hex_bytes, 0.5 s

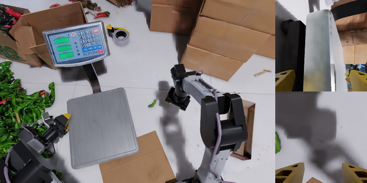R 170 797 326, -1 100 0, 87 0 -50, 47. L -359 814 260, 54 23 81, 30 -95 6, 68. Camera 896, -2 89 45, 100 2 0

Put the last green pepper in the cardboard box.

7005828017E67DB8ED7E9800800800800800800476
